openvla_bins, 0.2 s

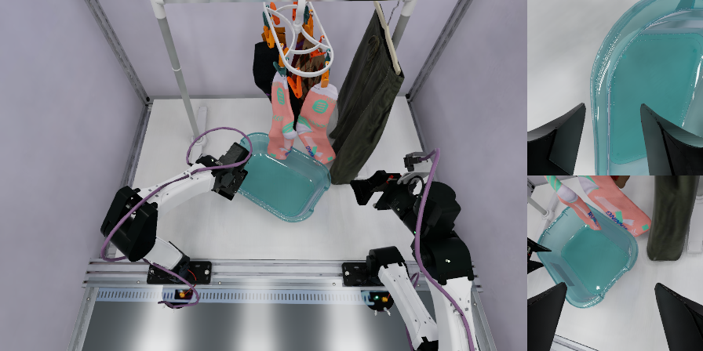R 270 18 751, -31 -64 70, 92 -1 40, 86. L -94 31 994, -8 4 100, 50 -86 8, 56. Camera 962, -3 -49 -87

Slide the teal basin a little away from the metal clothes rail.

128 128 128 128 128 128 255 128 128 128 128 128 128 163
